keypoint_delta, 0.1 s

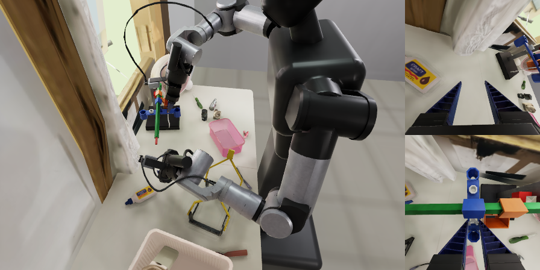R -145 654 810, -35 94 -3, -11 -1 99, 27. L -161 747 570, -55 60 58, 24 -55 80, 58. Camera 828, 1 71 70, 100 -1 0

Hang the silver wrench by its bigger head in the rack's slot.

R500500500496500527502500474 L484493487496516493517524473
